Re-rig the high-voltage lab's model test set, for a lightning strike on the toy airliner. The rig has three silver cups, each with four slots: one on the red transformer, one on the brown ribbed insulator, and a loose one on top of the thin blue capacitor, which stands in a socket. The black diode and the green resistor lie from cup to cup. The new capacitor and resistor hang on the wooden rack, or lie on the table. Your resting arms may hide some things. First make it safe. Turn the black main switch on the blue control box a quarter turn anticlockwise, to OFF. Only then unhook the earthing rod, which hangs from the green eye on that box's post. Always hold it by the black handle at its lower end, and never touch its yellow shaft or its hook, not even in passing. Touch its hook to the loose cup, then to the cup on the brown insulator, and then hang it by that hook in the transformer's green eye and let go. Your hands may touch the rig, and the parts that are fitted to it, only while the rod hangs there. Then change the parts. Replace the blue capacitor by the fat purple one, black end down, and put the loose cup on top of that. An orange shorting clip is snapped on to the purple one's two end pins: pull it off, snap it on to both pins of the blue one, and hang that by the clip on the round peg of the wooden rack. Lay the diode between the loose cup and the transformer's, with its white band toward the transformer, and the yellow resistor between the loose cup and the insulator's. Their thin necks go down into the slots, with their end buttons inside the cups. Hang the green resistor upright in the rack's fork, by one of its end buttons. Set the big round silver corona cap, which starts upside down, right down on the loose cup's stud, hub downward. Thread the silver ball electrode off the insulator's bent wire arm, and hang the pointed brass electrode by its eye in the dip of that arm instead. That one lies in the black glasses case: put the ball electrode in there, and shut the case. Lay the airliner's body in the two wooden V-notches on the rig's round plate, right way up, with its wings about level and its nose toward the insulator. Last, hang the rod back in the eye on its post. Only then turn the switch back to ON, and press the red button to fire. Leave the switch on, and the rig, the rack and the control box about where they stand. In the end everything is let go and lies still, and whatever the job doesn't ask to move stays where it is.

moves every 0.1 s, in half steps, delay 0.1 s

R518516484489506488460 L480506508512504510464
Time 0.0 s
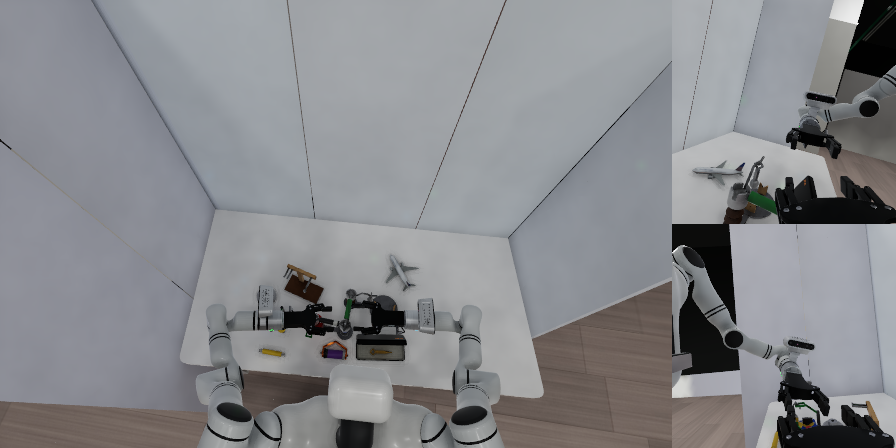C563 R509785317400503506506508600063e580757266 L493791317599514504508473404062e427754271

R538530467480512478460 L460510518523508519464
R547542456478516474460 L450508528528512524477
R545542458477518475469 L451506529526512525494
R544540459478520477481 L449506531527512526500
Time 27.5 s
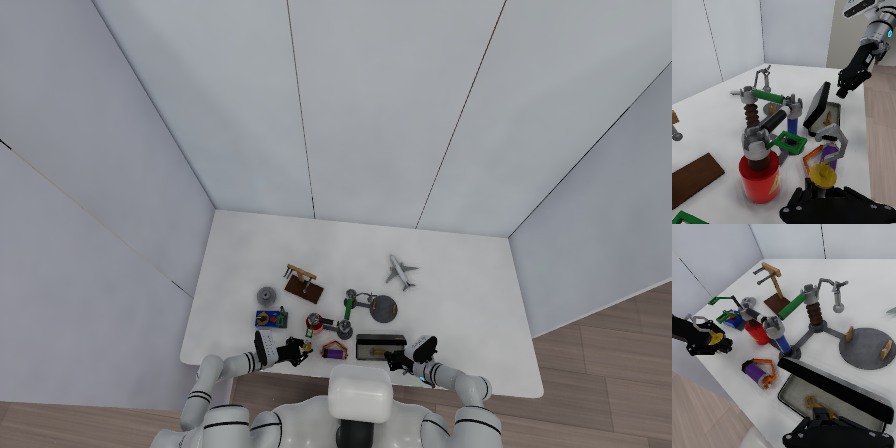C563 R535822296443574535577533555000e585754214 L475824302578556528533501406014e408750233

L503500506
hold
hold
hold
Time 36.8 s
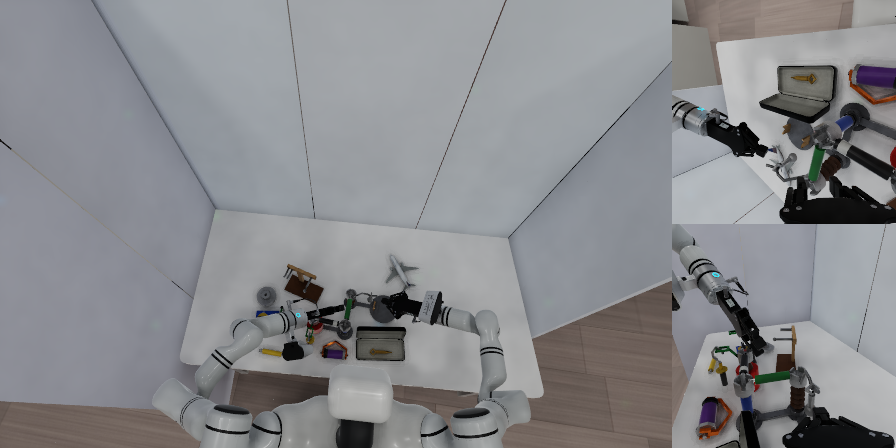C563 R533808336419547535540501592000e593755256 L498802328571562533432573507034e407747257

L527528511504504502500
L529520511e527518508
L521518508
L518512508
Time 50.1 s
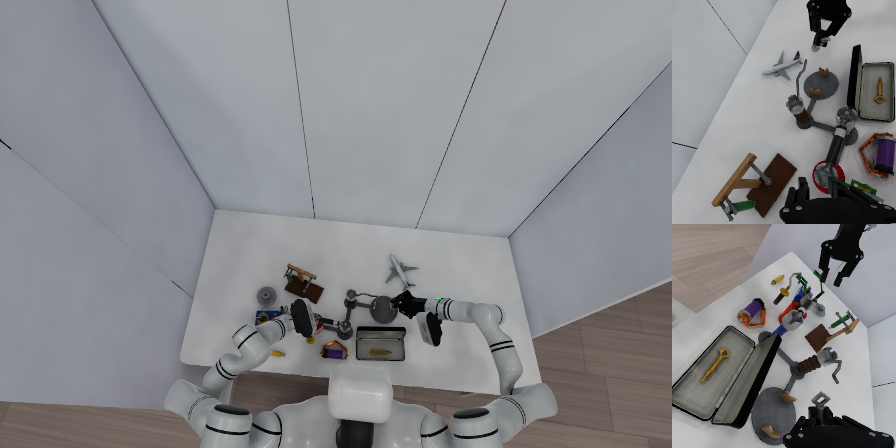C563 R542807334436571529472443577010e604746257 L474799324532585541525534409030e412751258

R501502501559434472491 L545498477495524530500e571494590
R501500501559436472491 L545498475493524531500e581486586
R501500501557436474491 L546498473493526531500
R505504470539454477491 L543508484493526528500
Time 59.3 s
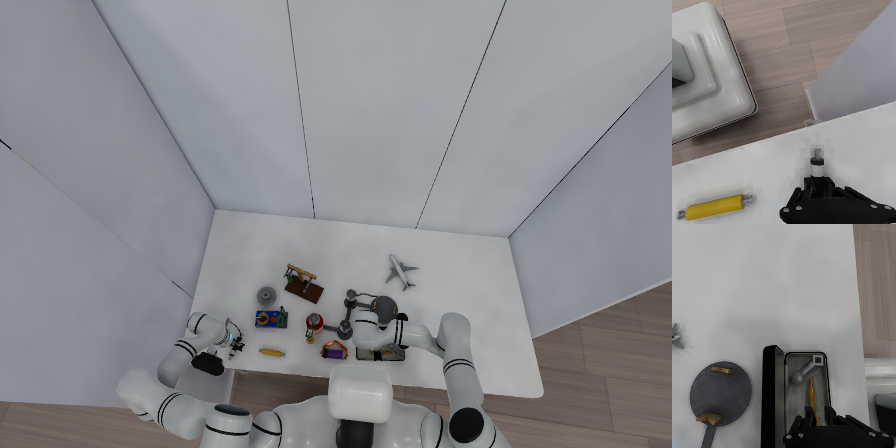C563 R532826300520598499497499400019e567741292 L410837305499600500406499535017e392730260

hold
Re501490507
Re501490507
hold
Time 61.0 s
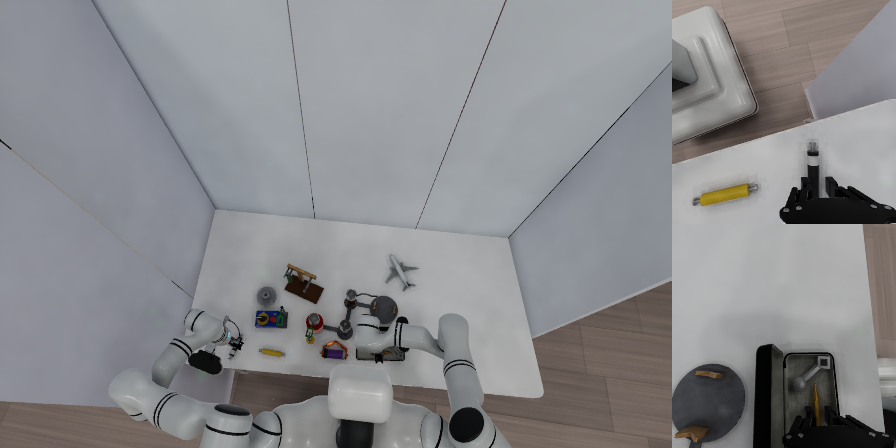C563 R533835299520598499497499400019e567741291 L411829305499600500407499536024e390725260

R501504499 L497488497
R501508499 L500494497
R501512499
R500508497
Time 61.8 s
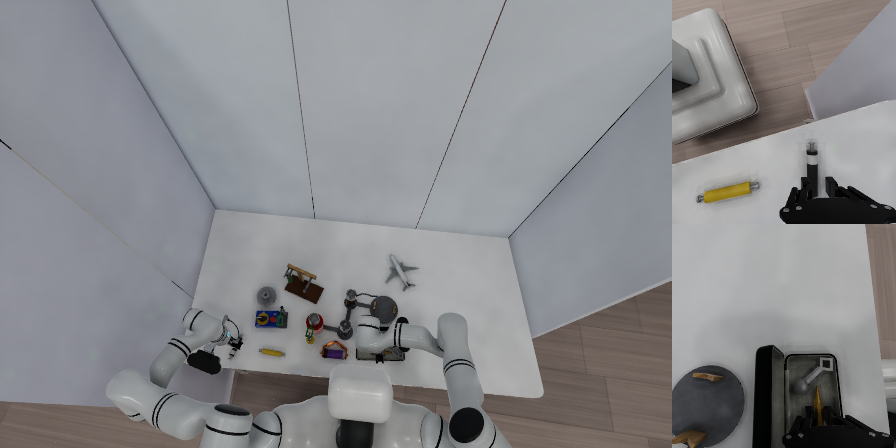C563 R534837299521598499497499400018e567741292 L411827305499600500407499536024e390724260

hold
hold
R499500499499500501483 L499500501500500500477
R499500499499500501483 L499500501500500500477
R501500501500500500492 L500500500500500500489
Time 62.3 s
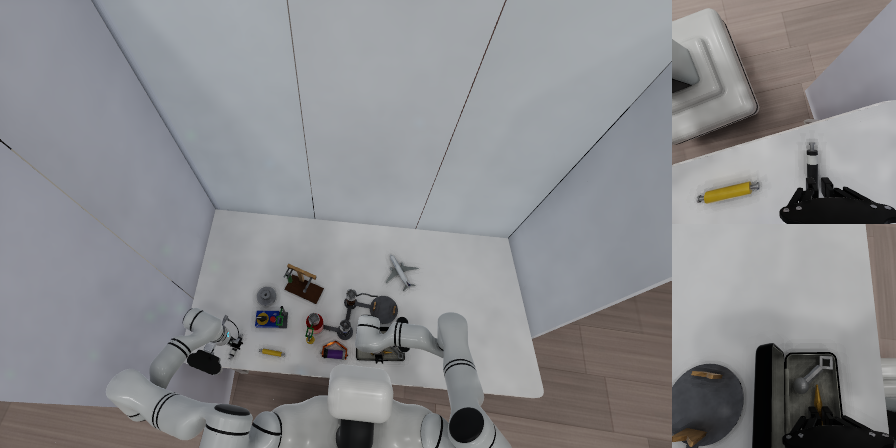C563 R534837299520598498497499400009e567741292 L411827305499600500407499536012e390724260

R501500501500500500492
R503500500500500500492
R501498501
R500498500 L500500500
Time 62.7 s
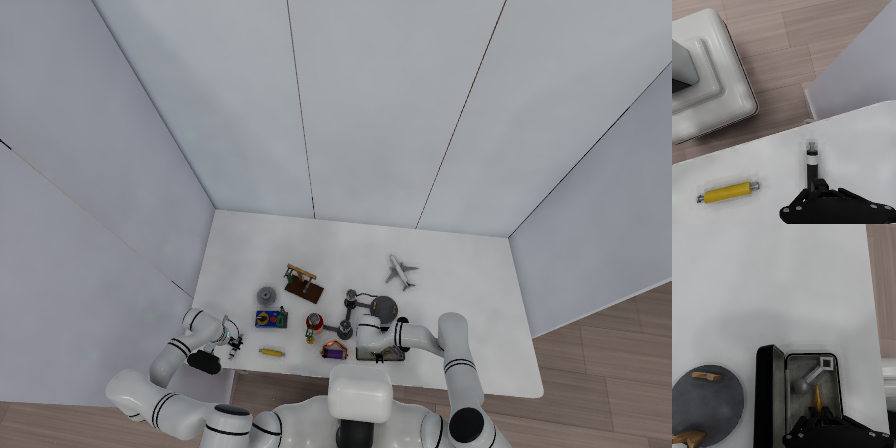C563 R534837299520598498497499400009e567741292 L411827305499600500407499536000e390724260

L500500500
R499486499 L517474503499500496500
R499472499 L534450507500502492500
R500466503 L541440511502504490500
R503480503 L521464505
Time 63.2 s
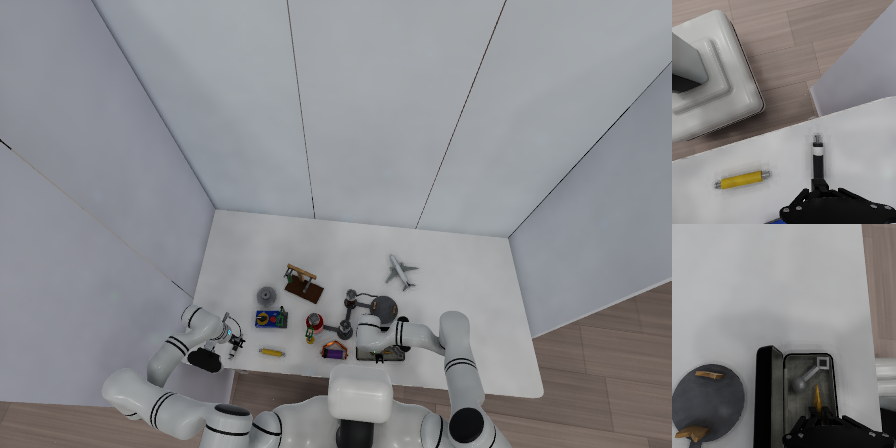C563 R534833299520598498497499400009e568739293 L415821305503600500407503537000e389721261

R503458509504502507492 L529452508500502494500
R501428513508504514492 L551424510500502489500
R509424524513508520492 L569414518500504486500
R510430526515510527492 L572422515500504486500
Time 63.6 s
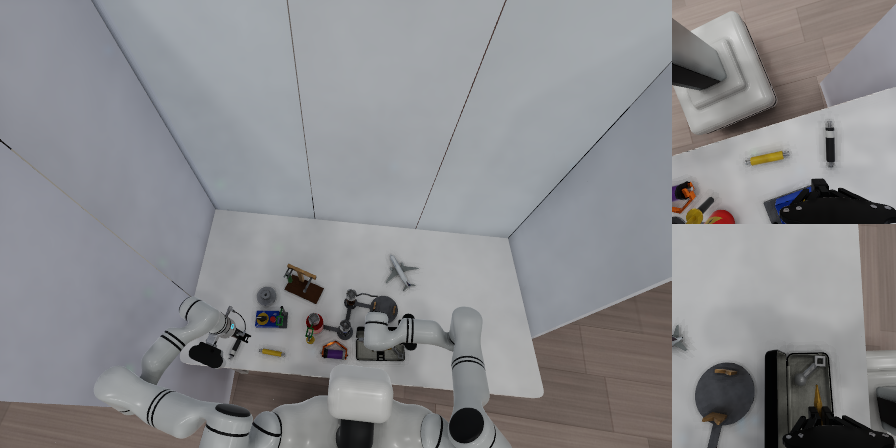C563 R533822301512599502496503400009e575735294 L424808307510599500408510538000e388717263

R512444524513510526492 L574450515502506487500
R512456524512510522492 L570478514500504489500
R506458521511510520492 L575488512499504490500
R508470529511508520492 L575492512499504490500
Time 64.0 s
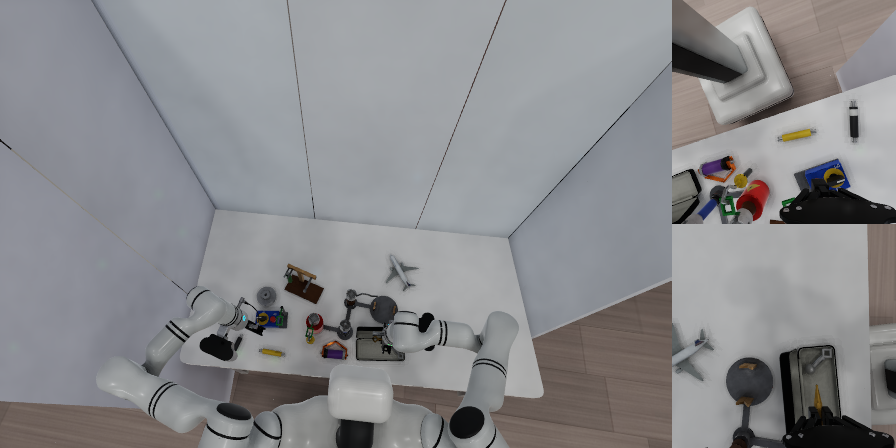C563 R533811306494599511488511401009e591731290 L438799310519598500410517540000e390715269

R507482534509508522492 L576498514502504490500e526532531
R510486537509510522492 L575500512502502490500e529534531
R508492520505506511492 L548500507499504493500
R509498530507506516492 L542500507500504494500
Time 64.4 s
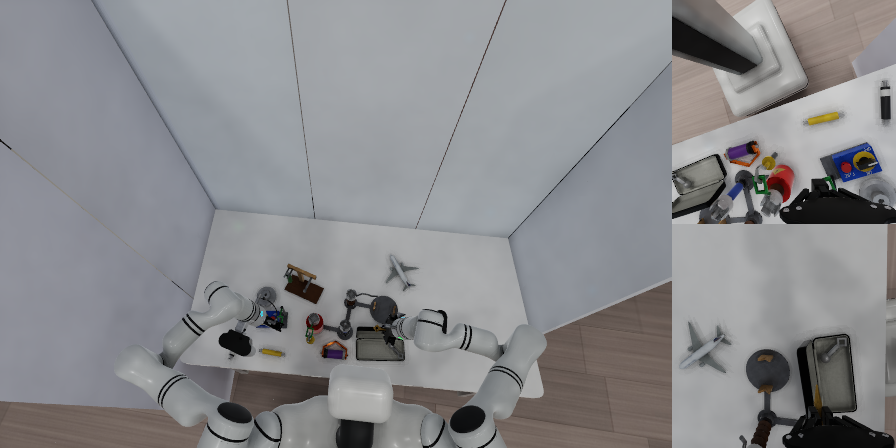C563 R534806312480596518481515403010e602729282 L452799313525597500412523541000e394720275

R504498554510508529491 L551500507500502492500
R516502559510514531491 L561500509502504490500
R511500550510512534491 L555500512500502492500
R510502543509510536491 L558500512500502492500
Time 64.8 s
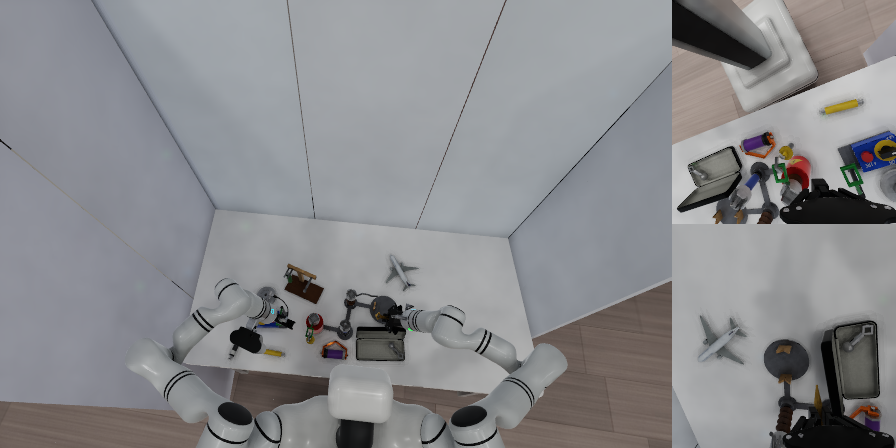C563 R535806321466590526475518405010e609730273 L461799314529596500414527543000e397722278

R511504541507512534491 L563500512500502489500
R507504537506512536491 L562500511500502489500
R503504533507512537491 L553500510500502492500
R501504527503512535491 L549500509500504492500
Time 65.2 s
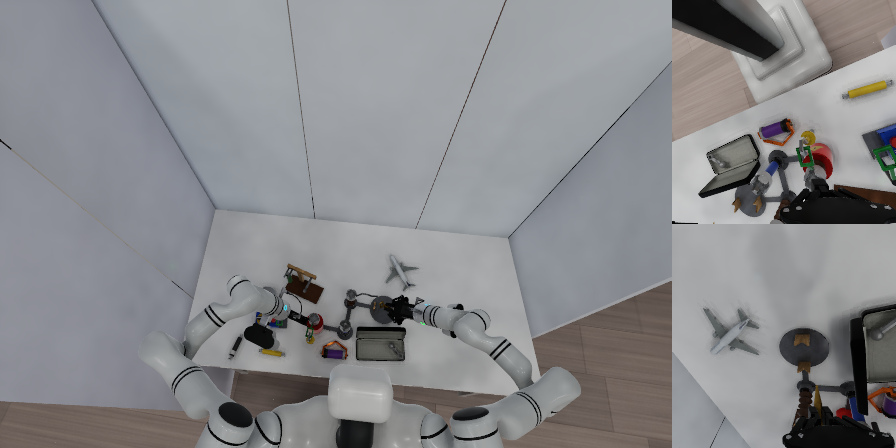C563 R537806330446577534467517407010e614733261 L472798317536593499416532543000e402725282

R498506518500508530492 L545498507502504490500
R495502515501506524492 L538500506500502492500
R493502507499504517492 L525500504
R490504504501504510492 L521500502502500496500
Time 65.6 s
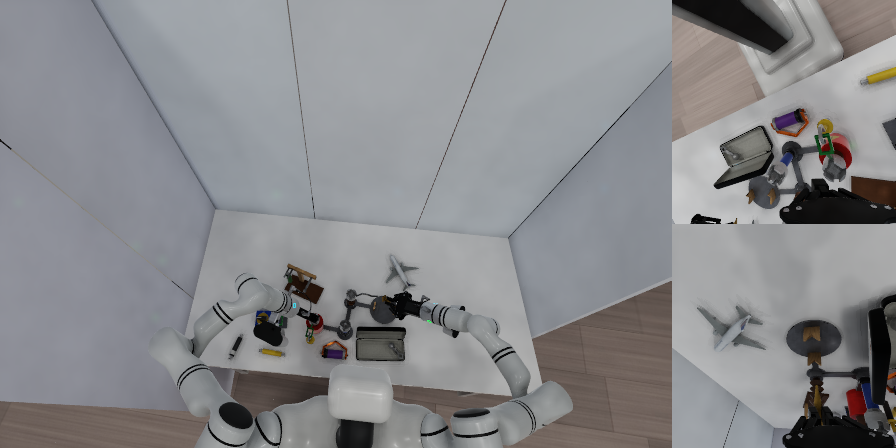C563 R537807335433563540459513410009e610740254 L481798319541591499419537545000e406728285

R487506504501502507492 L520500503
R489506505 L518500502500502497500
R489504505500502506492 L517500503499502496500
R487504504 L516500502
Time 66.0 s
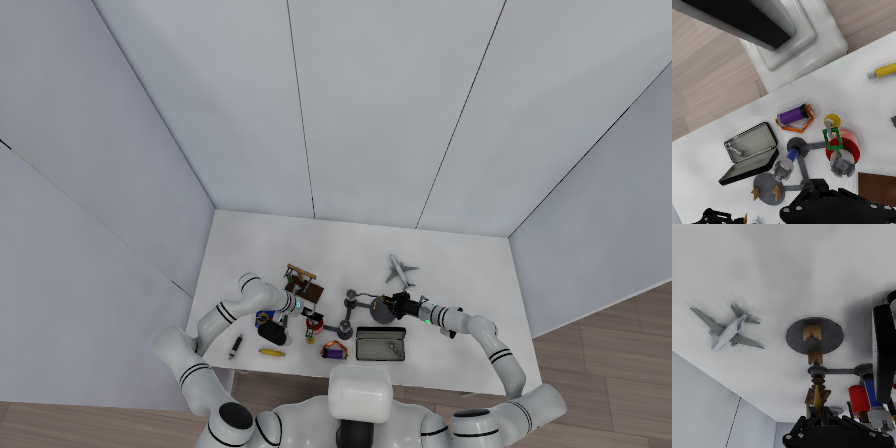C563 R536808336431560541457512410009e608743253 L484798319543590500420538545000e408728285

R489504502500500506492 L517498501502500496500
R490504504 L517498503e509512497
R490502504 L511500500
R493498501 L506502497
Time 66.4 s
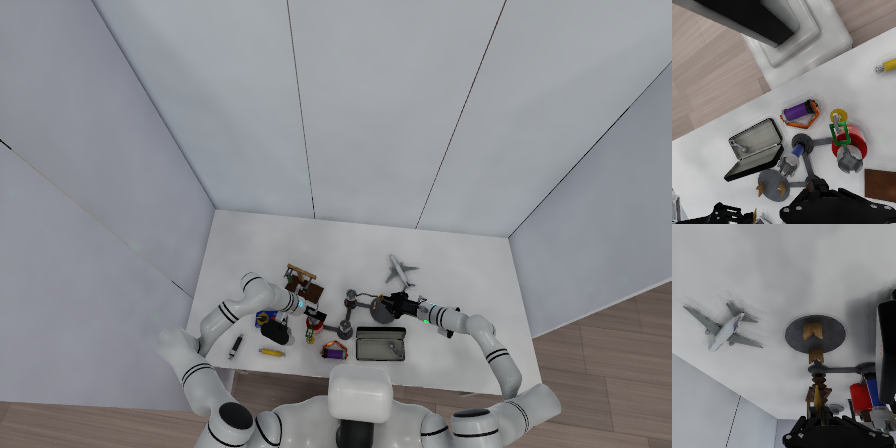C563 R534810337430558541457511411009e606745254 L487798320545589500421540546000e409730286

hold
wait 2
R491500503500500503492
R487502504
R486502502501502504492
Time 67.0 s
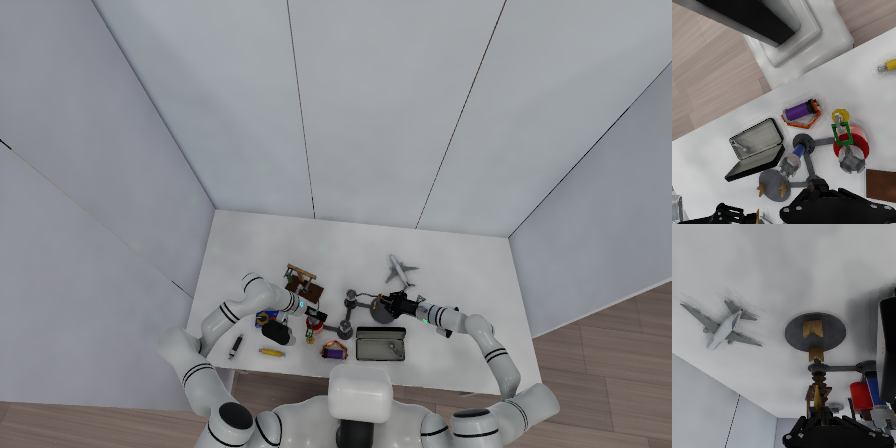C563 R533810337429558541456510411009e605746254 L487798320545589500421540546000e409730286

R486504502503502506492
R490506501
R490504501500500506492
R490506501
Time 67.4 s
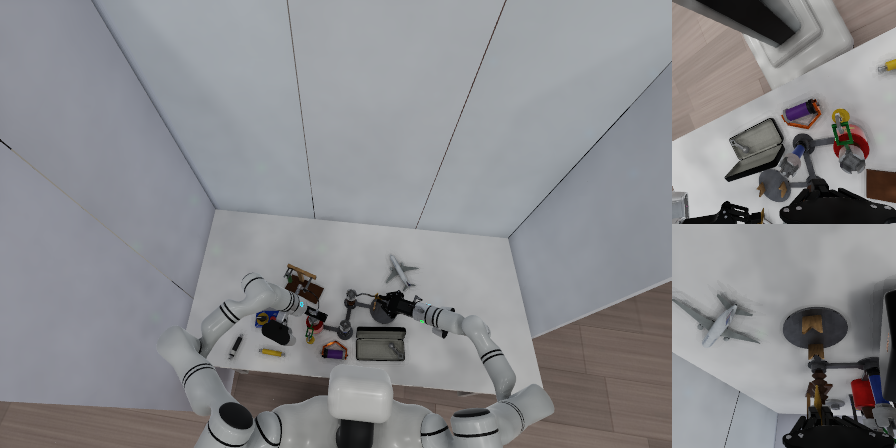C563 R531810338428555542456511411009e603748254 L487798320545589500421540546000e409731286

R490504501500500506492
R489502502501500507492
R487506504501500507492
R487504501
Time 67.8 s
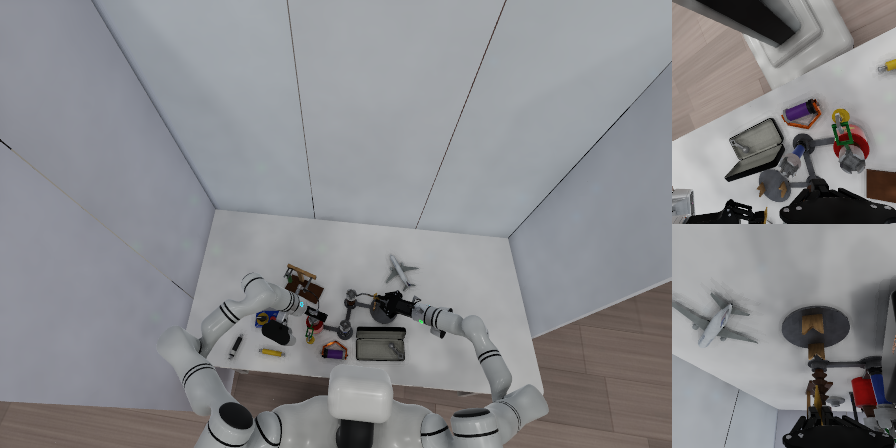C563 R530812338426552543455510411009e601750254 L487798320545589500421540546000e409731286

R487502501501500513492
R486502502504500521492
R482502501502502526492
R480500502503500524492
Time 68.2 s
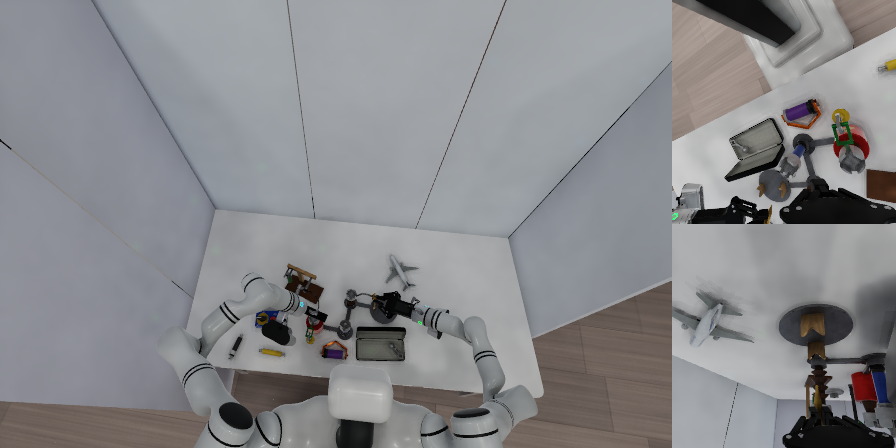C563 R528813339422545543455508411009e596753255 L487798320545589500421540546000e409731286

R482502501503500527492
R480502502505500528492
R484500501502500517492
R500500500500500500492
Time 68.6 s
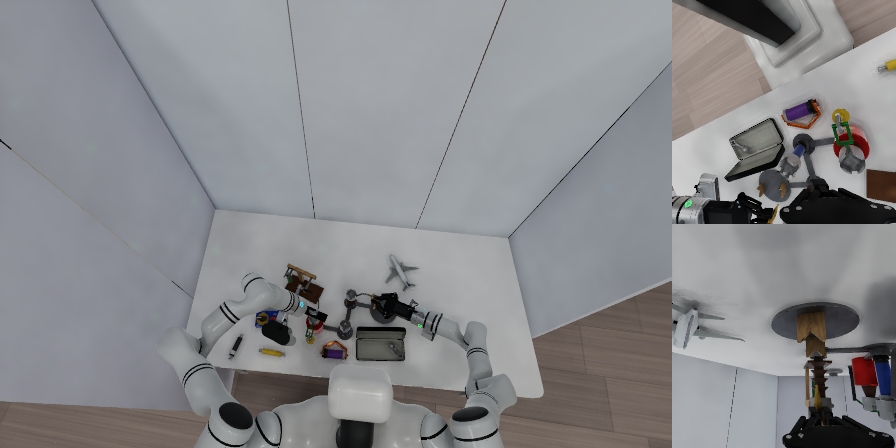C563 R525813339415528545454503411010e587756263 L487798320545589500421540546000e409731286

R500500500500500500492
R501504499
R494500500
hold
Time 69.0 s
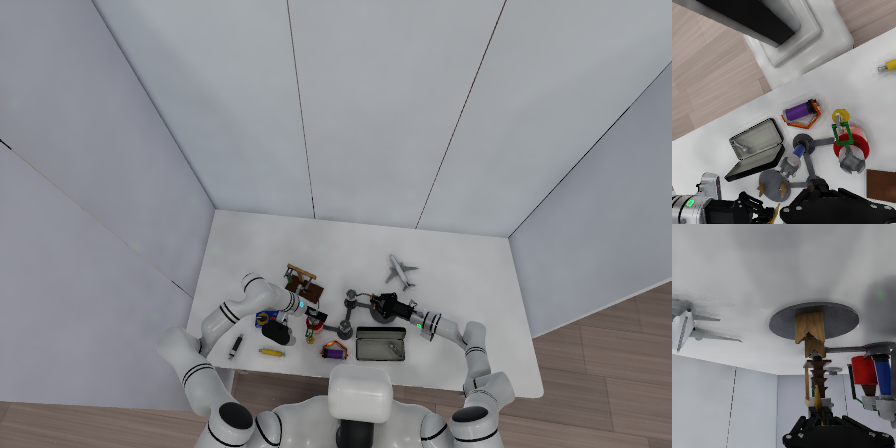C563 R525813339415527545453502411010e586756264 L487798320545589500421540546000e409731286

hold
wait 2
R500500500500500500514
R500500500500500500514
R500498500500500500511 L500498500
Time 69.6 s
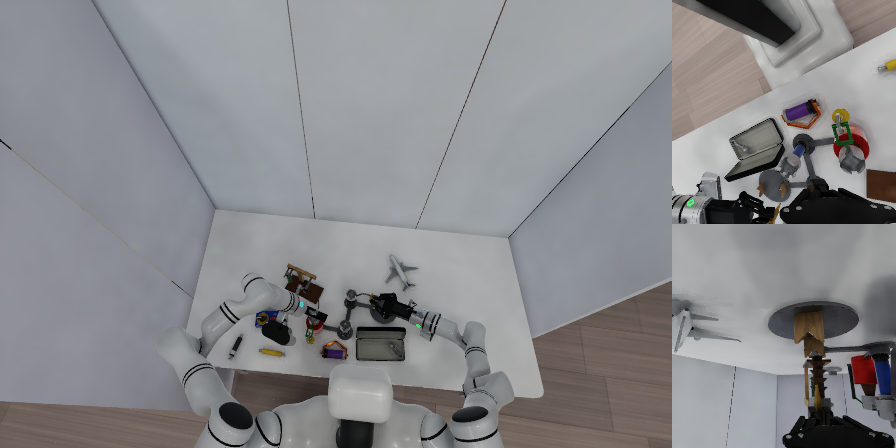C563 R525813339415527545454502411011e586756264 L487798320545589500421540546000e409731286

L500498500
R514496492 L530506502499502496500
R530494485 L558514503502502493500
R536494483 L569514504502502493500
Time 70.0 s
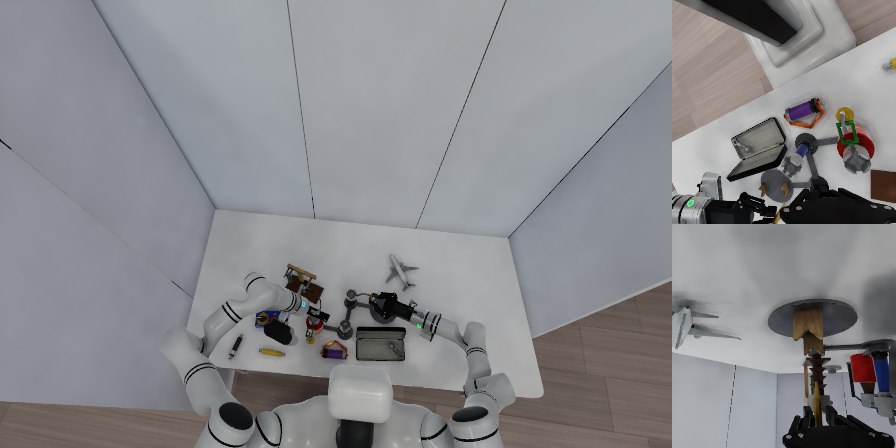C563 R525813339415527545454502411022e587756263 L489799320546589499421541546000e410731286

R536484471496502496500 L568512502500502492500
R538472459493502493500 L572512504500502492500
R545478458493504490500 L568512502502502493500
R541488448488506487500 L557508502500502494500
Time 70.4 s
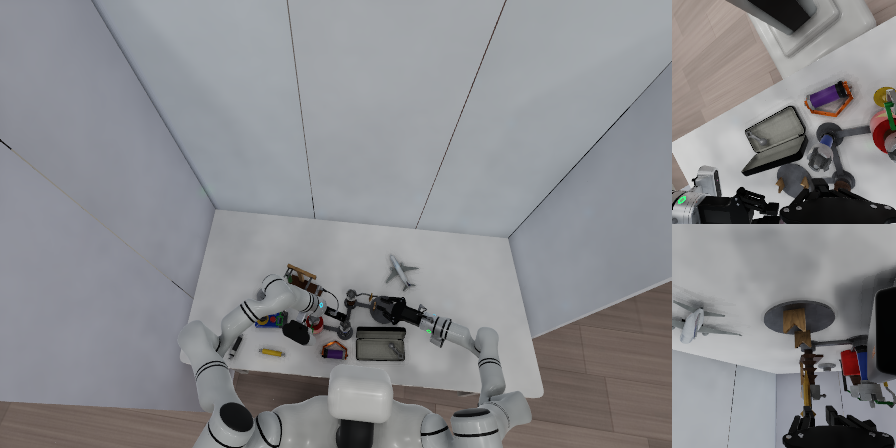C563 R531808333415529545453501412022e593755253 L503802320551586499424545547000e418735289

R533488436484506482500 L542506501500502494500
R533492436485506481500 L537506501
R536500436485508481500 L535506503
R533508430484510480500 L538504503502500496500
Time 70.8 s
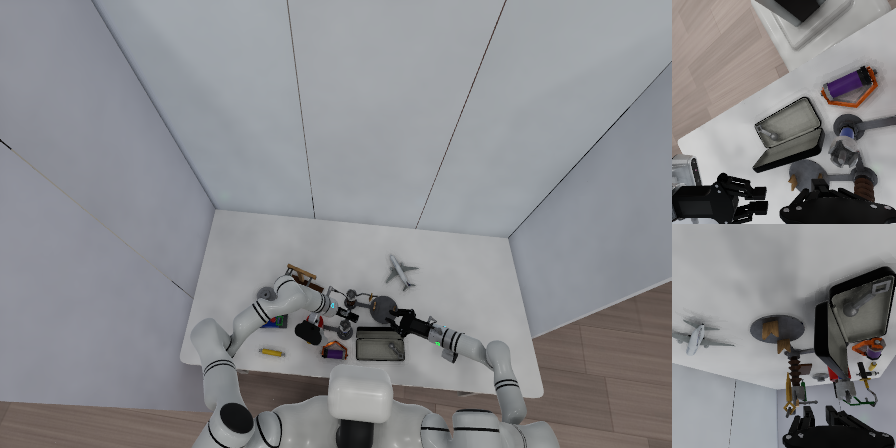C563 R538804321421543545449496414022e603749235 L513804321553584499426547548000e425738290

R529508437485508481500 L532504502
R529514443484508480500 L535516503500502494500
R527520444481512477500 L542524507500502492500
R523530454480514475500 L545524504500502492500
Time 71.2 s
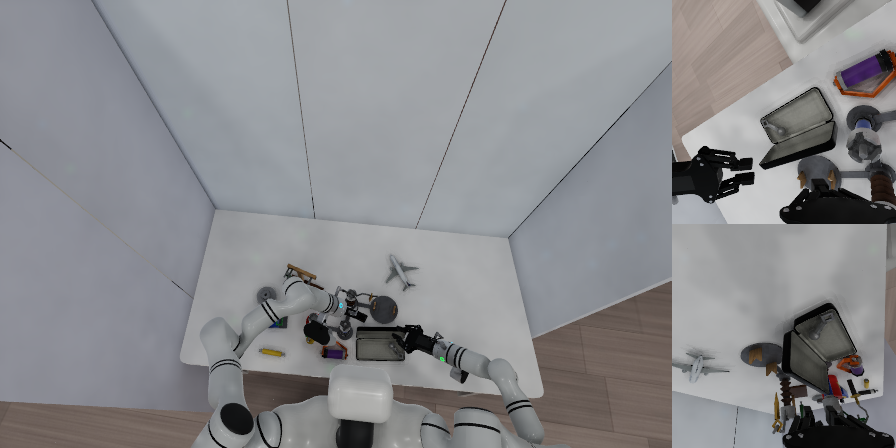C563 R543806309431558543442492419022e609740224 L520807322556583499428550549000e430740290

R521538467480512472500 L542522504502502493500
R516540479483510473500 L531532504502502490500
R512538486485510473500e486524508 L521540502500502489500
R503522492492504483500e483526499 L510528499497498491500
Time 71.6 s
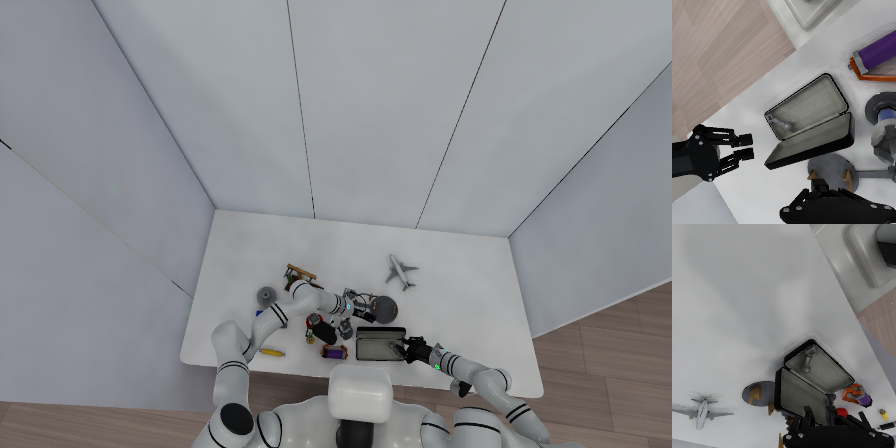C563 R547814302448576539431490428022e612735224 L527813323561579499433553551000e435743289

R499518493493504487500 L511518500499498493500
R503526489489510485500 L510518505500500494500
R499524490489508485500 L507520504500500494500
R496512496493502493500 L506510503
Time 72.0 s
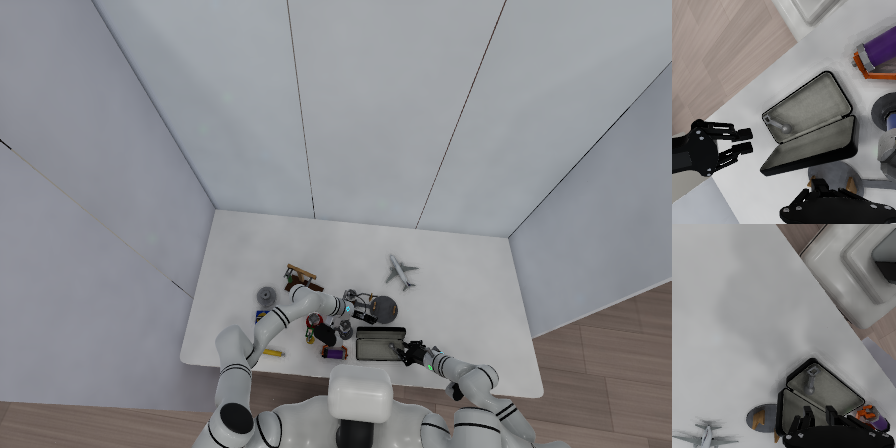C563 R548820300460585535426493433022e608741225 L529818323565576499435556552000e437745287

R494506497496502496500 L503504500e497494506
R499512493495504494500 L504502502e495490510
R496512493496504493500 L500502506500500497500
R497508497496504493500 L500502506
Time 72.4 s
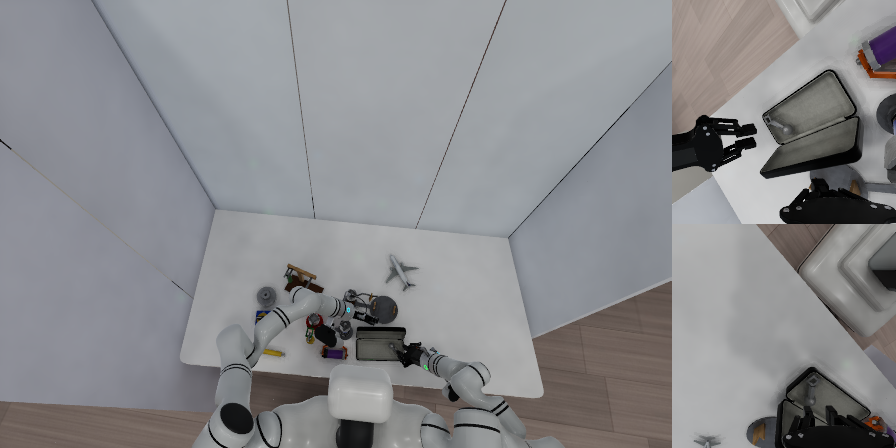C563 R548822299465588533424494435022e606745226 L530819322566575499436557551000e437745287

R496508496495502494500 L500502503
R499508496495502494500 L501502501
R497508494496504496500
R496504498
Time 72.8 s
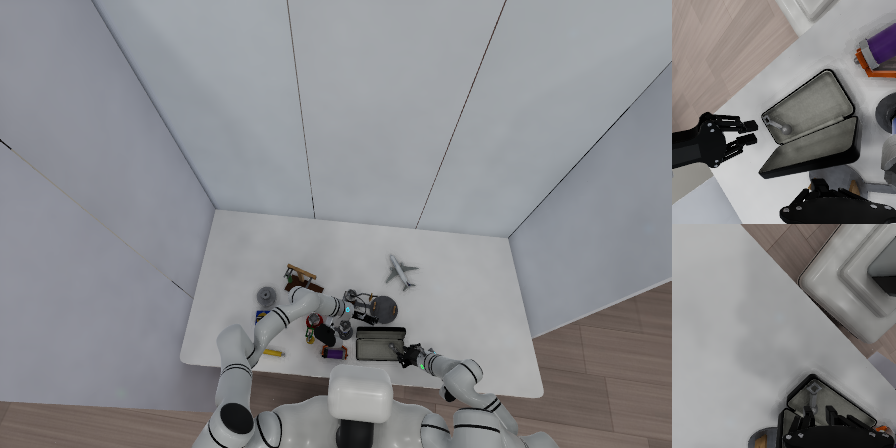C563 R549825298471591530422496438022e603748228 L530820323567574498437558552000e437745287

R494498500
hold
hold
hold
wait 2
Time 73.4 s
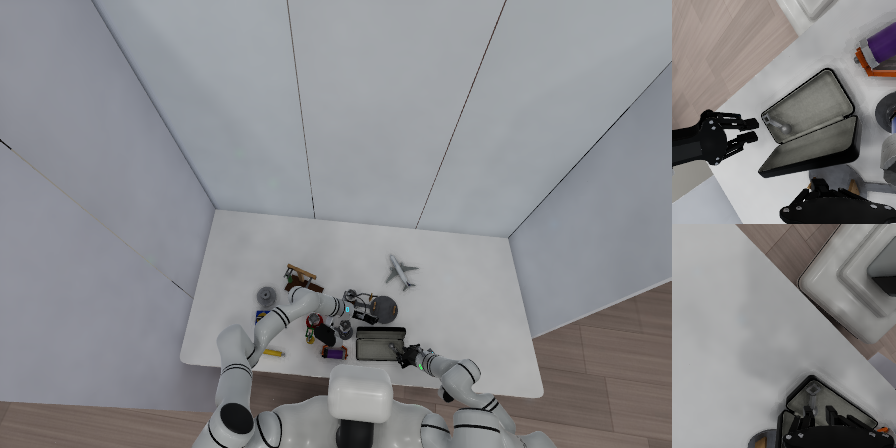C563 R548825298472591530421496438022e602749229 L530820323567574498437558551000e437745287

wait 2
R496516504
R491530508
R488528511500502500500
R490522510
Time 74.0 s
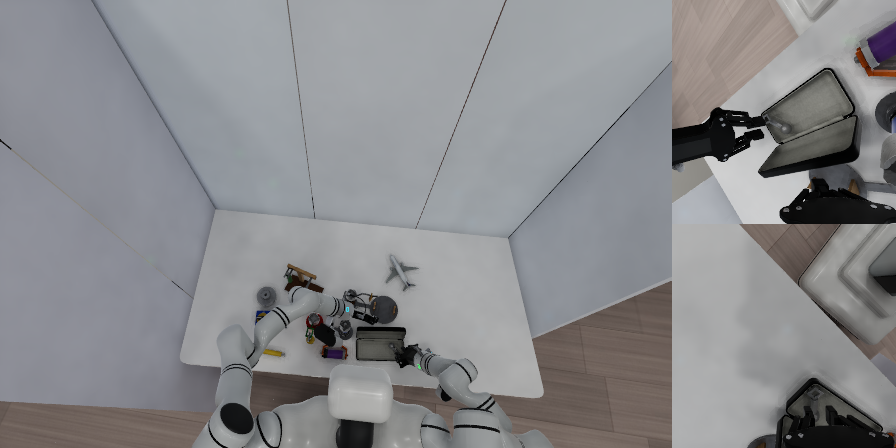C563 R548828298472591530421496438022e601750229 L530820323567574499437558551000e437745287

R491518508
R496514507
R496512507500502500500
R496512504
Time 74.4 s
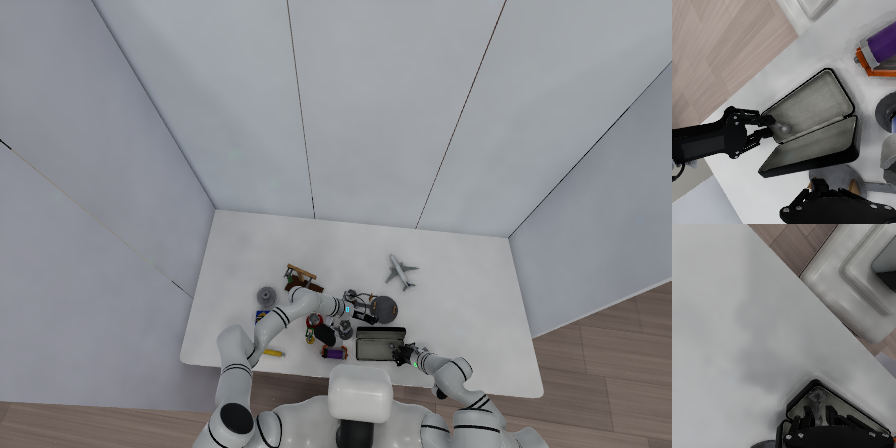C563 R546832300472591530421496439022e598752230 L530820323567574499437558551000e437745287

R493512504
R496514504
R498508504
hold
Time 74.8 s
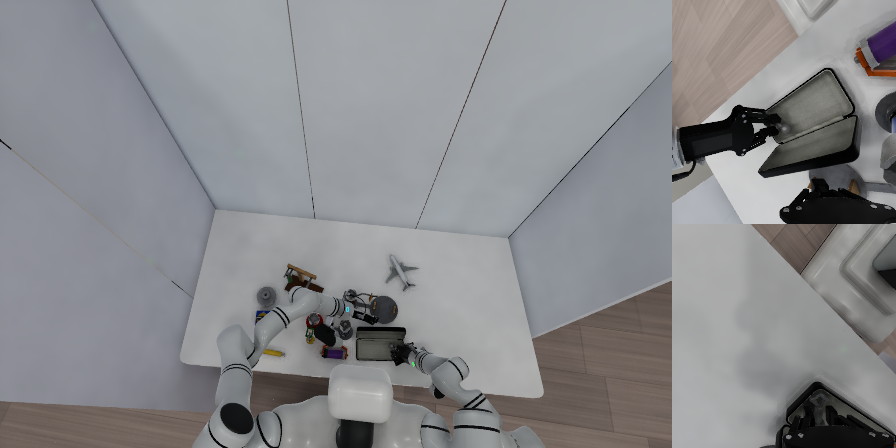C563 R545834300472591530420496440022e597753231 L530820323567574499437558551000e437745287

hold
hold
hold
R499500501500502500479
R499500501500502500479
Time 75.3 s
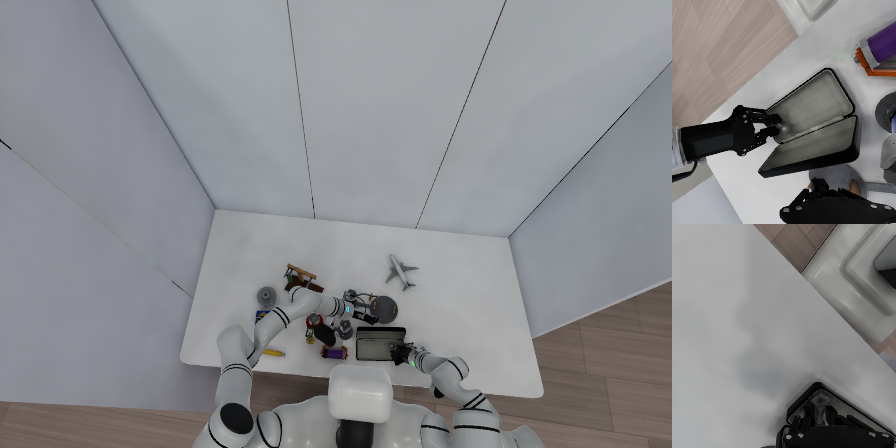C563 R545835301472591530420496440022e597753231 L530820323567574499437558551000e437745287

R500500500500500500489
R501500499500500500492
R497496500503494500492
R490492501506486500492
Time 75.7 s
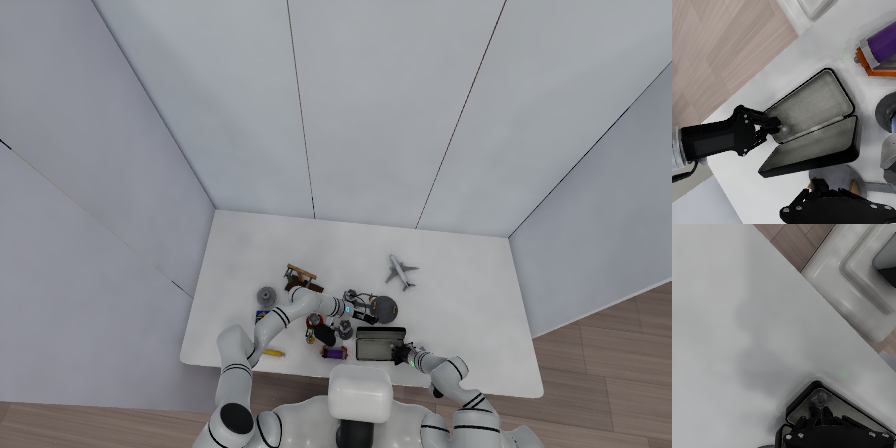C563 R545835301472591530421496439009e597753231 L530820323567574499437558551000e437745287

R487494501507484502492
R486496502507484502492
R487500501506484500492
R487504501504486502492
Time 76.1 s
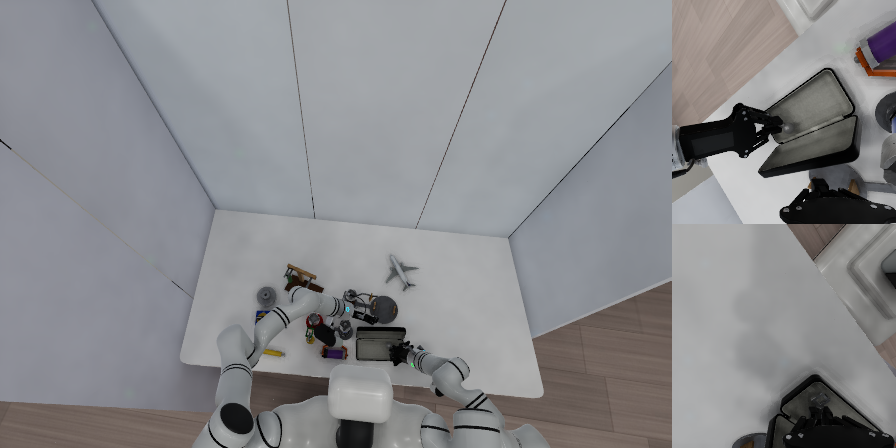C563 R542834301468589531428498430009e599752232 L530820323567574499437558551000e437745287

R490506501504486502492
R494504500504492502492
R500502500
hold
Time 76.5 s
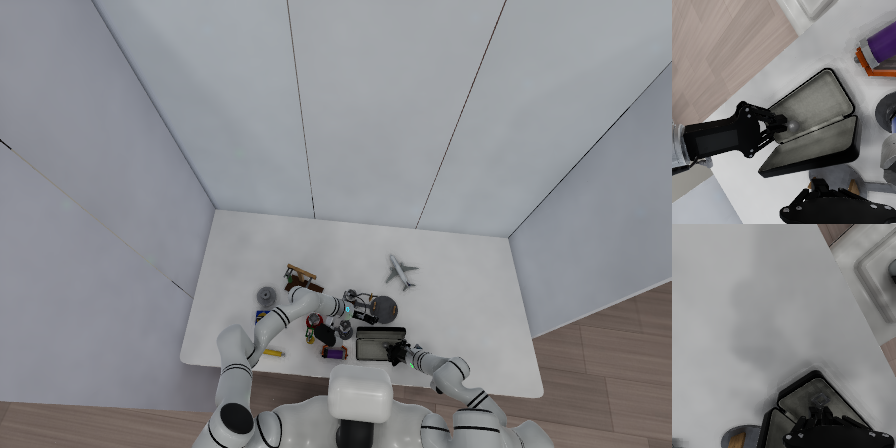C563 R540834302464588531434500425009e600751233 L530820323567574499437558551000e437745287

hold
hold
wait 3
R500500500499500499514 L517518492
R500500500500500500509 L533534486
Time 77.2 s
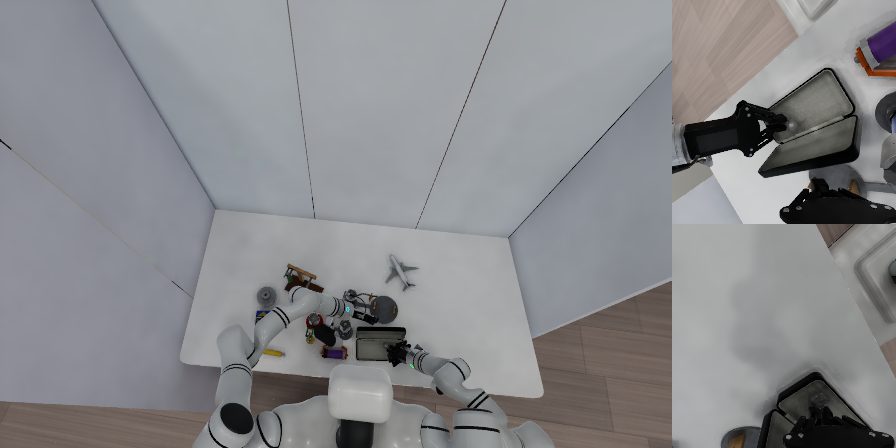C563 R541835301465588531434500425010e601751233 L530820323567574499437558551000e438746287

R497498503500500500507 L527514464
L510490452
R507478493 L496486449
R516456488 L492492450e458500490
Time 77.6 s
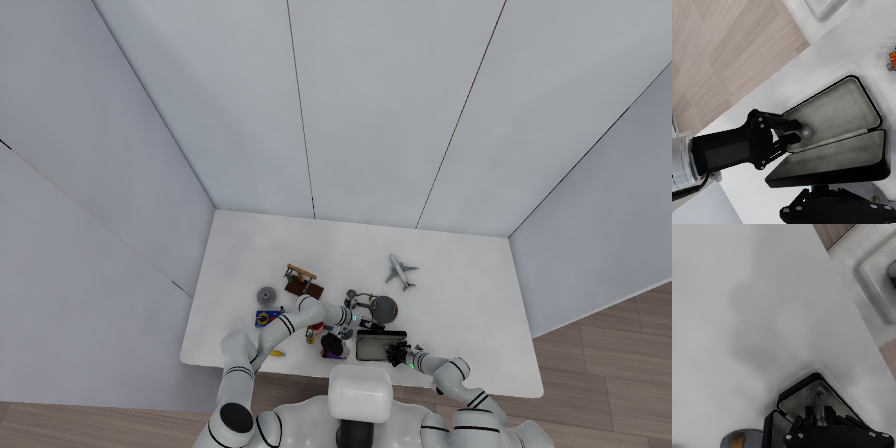C563 R541835301465589531433500425018e600751233 L535822317567574498437559551000e439748285

R520444492499492499500 L493500460e469496496
R511436506499484499500 L492506474
R504438513501484499500 L495506483
R496438523503480500500 L495508477
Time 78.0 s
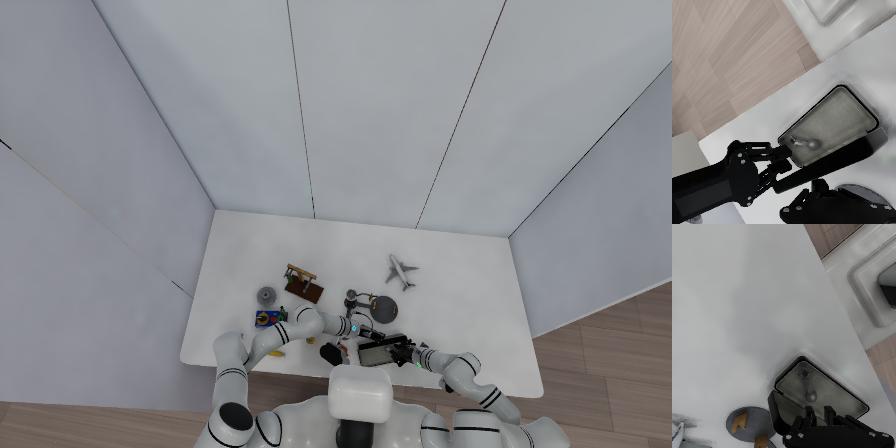C563 R542824299463589528438498422018e607746235 L535820310567574499437558551000e433748283

R489434529501476501500 L495508474
R483430540504474502500 L495508472
R488436528500474500500 L496510479e490496501
R490436531500474500500 L498512480e490496501
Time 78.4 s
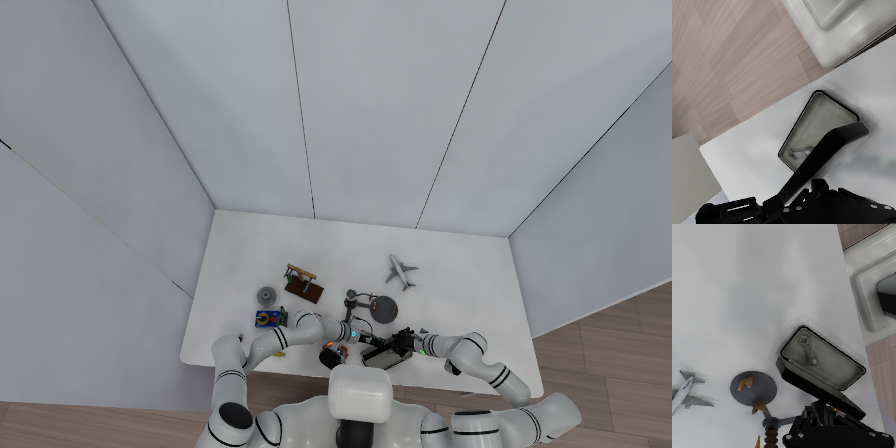C563 R540809305457588521453499412018e613738250 L534822305567574499437558551000e432749281

R490438531501476501500 L496510484
R491442528501478501500 L499508487
R492452521499482501500 L498510489
R492460518499484501500 L500506489
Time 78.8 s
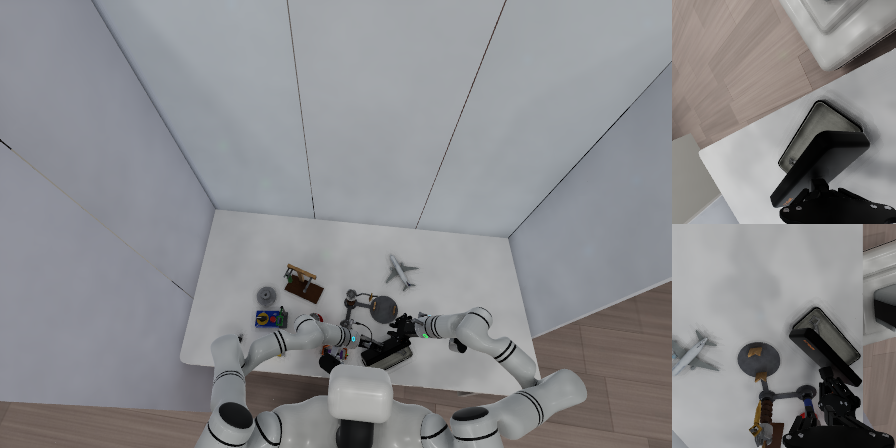C563 R537797311453587514469498405018e614730262 L534824302567574499437558551000e431749281

R494466514501488501500 L499506490
R497472511501490501500 L500504492e494494505
R500482508500492500500 L499504493e494492508
R500490506 L497506494
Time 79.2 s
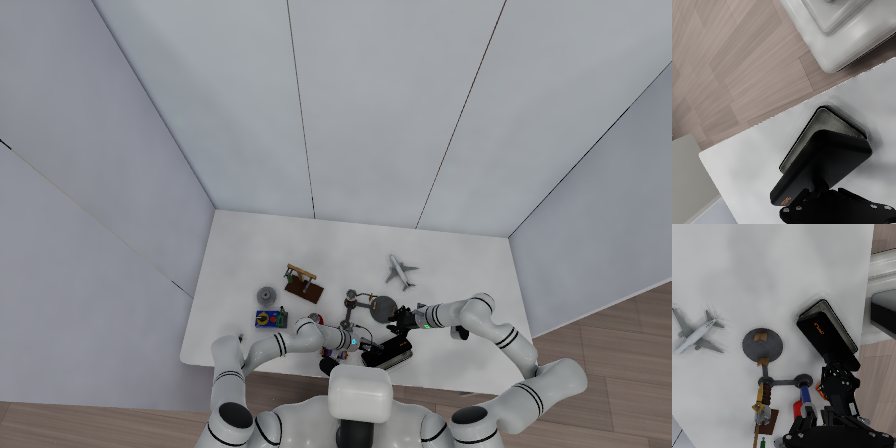C563 R536791313450586510478498403018e614726267 L534825300567574499437558551000e431749280

L497508491
L498510489
L499510487
L499508487
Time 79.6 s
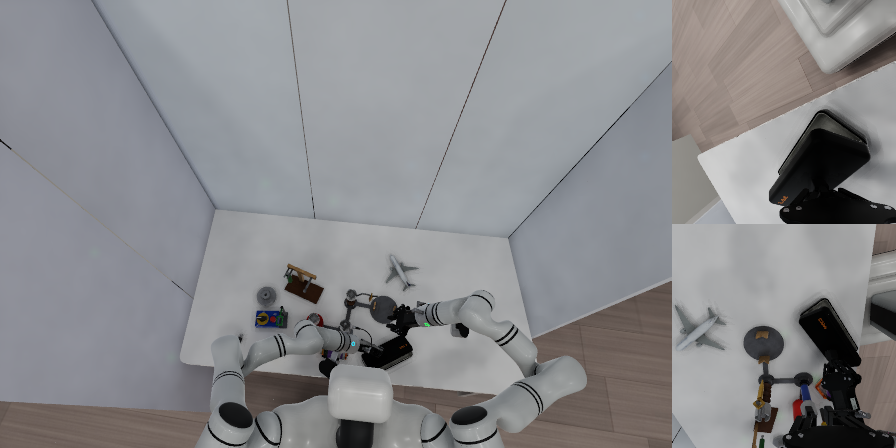C563 R536790314450586510479499402018e614726268 L534826299567574499437558552000e430749280

L499510487
L500506492e497494506
L500502494e497492508
hold
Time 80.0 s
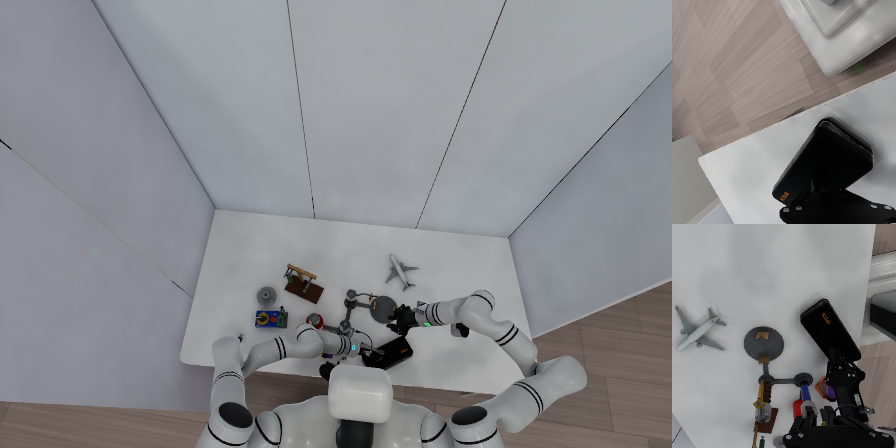C563 R536790314450586509479498402018e614726269 L534827297567574498437558551000e430749280

hold
hold
hold
hold
